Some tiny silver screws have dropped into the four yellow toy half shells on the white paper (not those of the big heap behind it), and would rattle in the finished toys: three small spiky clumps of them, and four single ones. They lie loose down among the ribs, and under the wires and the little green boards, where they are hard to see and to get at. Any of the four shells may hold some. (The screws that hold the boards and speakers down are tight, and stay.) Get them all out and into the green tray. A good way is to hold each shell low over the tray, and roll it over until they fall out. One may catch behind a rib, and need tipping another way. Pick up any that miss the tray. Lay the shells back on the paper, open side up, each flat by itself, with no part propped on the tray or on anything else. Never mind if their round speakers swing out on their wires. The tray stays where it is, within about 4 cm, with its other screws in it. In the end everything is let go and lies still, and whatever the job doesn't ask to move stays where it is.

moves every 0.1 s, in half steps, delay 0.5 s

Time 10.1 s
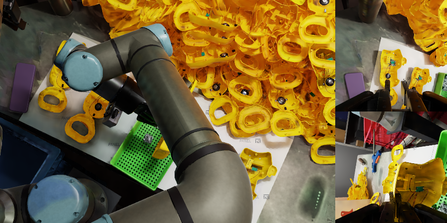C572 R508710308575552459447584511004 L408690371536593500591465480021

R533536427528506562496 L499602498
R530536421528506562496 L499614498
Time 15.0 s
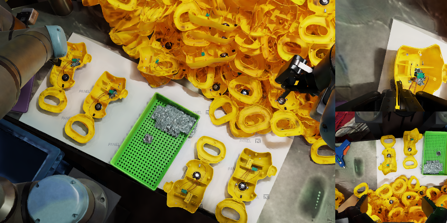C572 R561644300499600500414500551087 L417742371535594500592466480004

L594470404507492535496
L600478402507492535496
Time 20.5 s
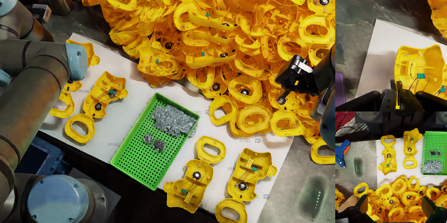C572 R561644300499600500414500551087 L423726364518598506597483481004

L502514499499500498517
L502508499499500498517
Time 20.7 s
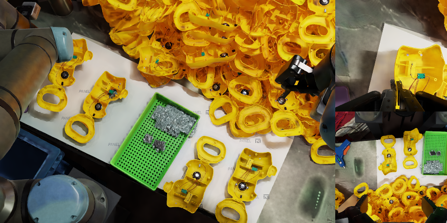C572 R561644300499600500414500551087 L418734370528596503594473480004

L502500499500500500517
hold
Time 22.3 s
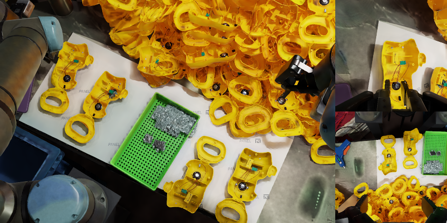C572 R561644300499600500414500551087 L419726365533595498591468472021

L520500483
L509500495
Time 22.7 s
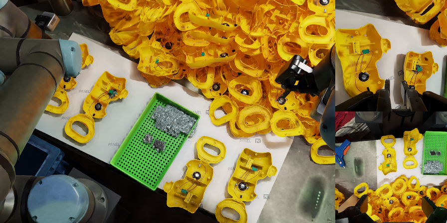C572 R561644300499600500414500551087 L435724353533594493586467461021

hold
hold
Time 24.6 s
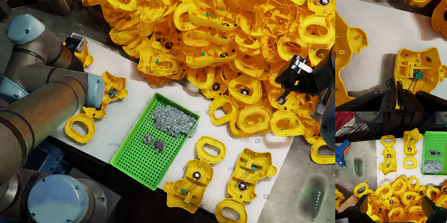C572 R561644300499600500414500551087 L447743348534594492584466458004

L500472500501500502497
L504438495505496509497
L509420488508492516497
L529406459515480533497
L545412435519470547497
L560432414522466557497
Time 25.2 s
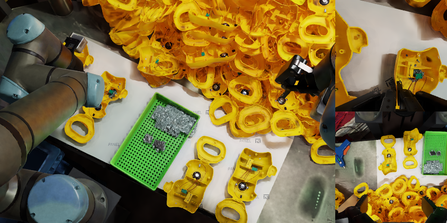C572 R561644300499600500414500551087 L447742348533594492584466458004

L539462444514478538497
L542476442511478538497
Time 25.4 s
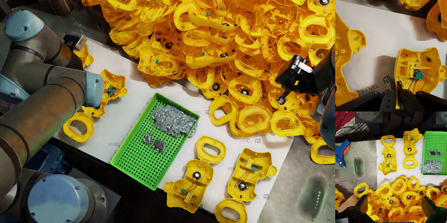C572 R561644300499600500414500551087 L447736348531595493586469459004

L525486464507484524497
L546472442512482539497
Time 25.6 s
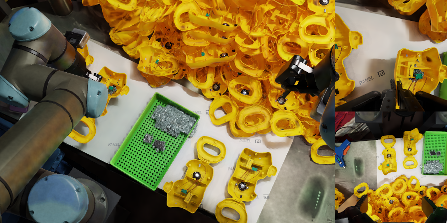C572 R561644300499600500414500551087 L450728344520598499591481464004

L546472433513482548497
L558464414516484565497
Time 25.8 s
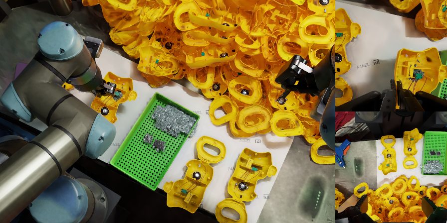C572 R561644300499600500414500551087 L455722336503600507596499472004

L546468418516490565497
L538472431516496565497
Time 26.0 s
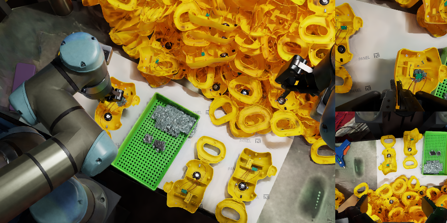C572 R561644300499600500414500551087 L458720332492599509597510478004

L536474439516498565497
L536480455516500565497
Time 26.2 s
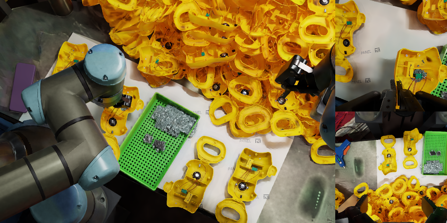C572 R561644300499600500414500551087 L461718327480597512596522484004

L539484465514500566497
L539490476516500565497
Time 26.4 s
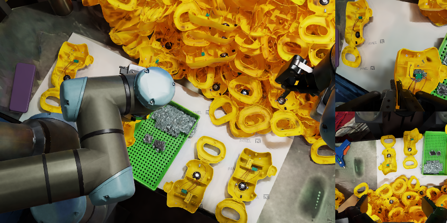C572 R561644300499600500414500551087 L466715319459590515590542491004

L539492483516500565497
L540498485516500565497
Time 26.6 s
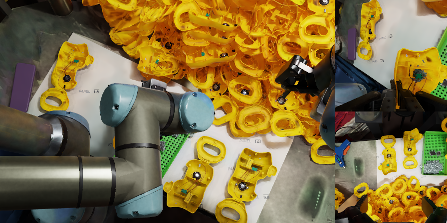C572 R561644300499600500414500551087 L470712313441579519579560494004

L543502486514500566497
L539506488514500562497
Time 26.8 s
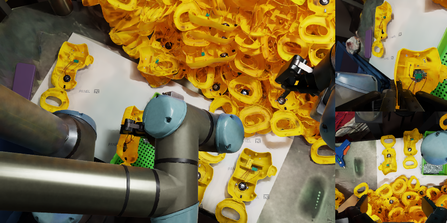C572 R561644300499600500414500551087 L473710309426564522565576497004

L536508490512500556497
L525508492509500539497
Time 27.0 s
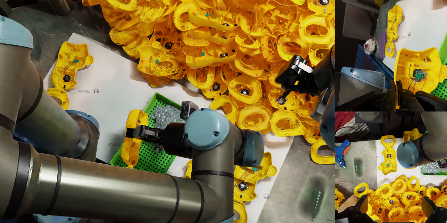C572 R561644300499600500414500551087 L477709307415546525548588501004

L519508493508500528497
L508504498503502512497
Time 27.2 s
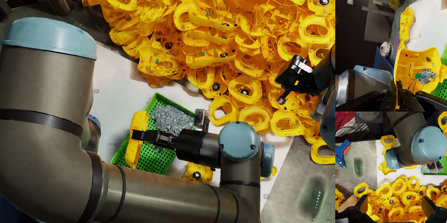C572 R561644300499600500414500551087 L480709305407526526528596506004

L503502498501502506497
hold
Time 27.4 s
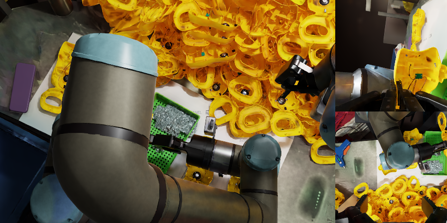C572 R561644300499600500414500551087 L484710304404506527509599510004

hold
hold
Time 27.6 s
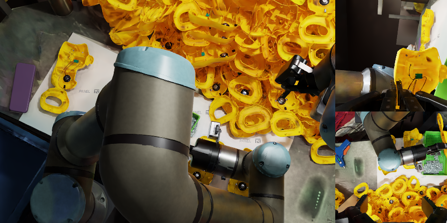C572 R561644300499600500414500551087 L486710303404493527497599513004

hold
L495498503499500494497
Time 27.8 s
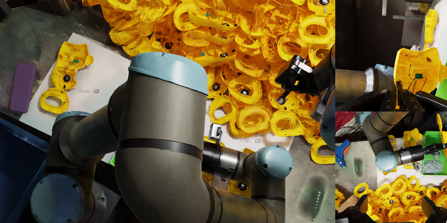C572 R561644300499600500414500551087 L487711303404489527493599514004

L491494505496500486497
L483492510493500469497
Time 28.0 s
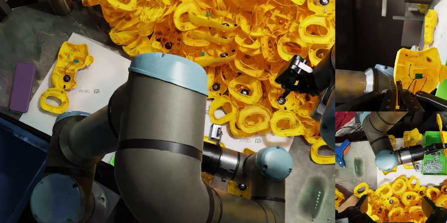C572 R561644300499600500414500551087 L487711303405489528493599514004

L479490515491500459497
L470490520489500446497
L467492522486500443497
L462496525485500437497
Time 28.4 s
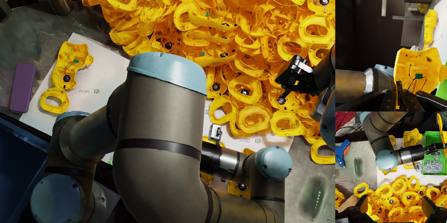C572 R561644300499600500414500551087 L487710303404491528495599514004

L464500529485500437497
L462506534487500436497
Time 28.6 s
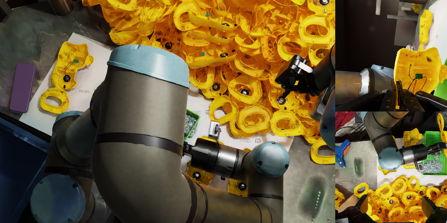C572 R561644300499600500414500551087 L485710304404501528505599511004

L462510537488500437497
L460518545488500437497
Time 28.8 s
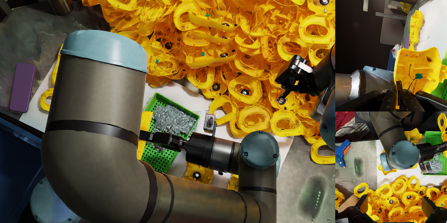C572 R561644300499600500414500551087 L482709306406519527522597508004

L458520551485500437497
L454526558485504437497
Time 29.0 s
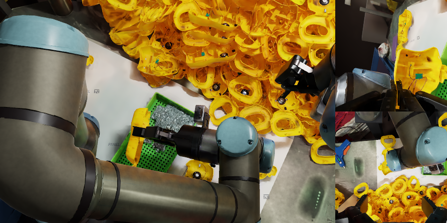C572 R561644300499600500414500551087 L479709308412539526541591503003

L450526560488508437497
L444532566489516439497
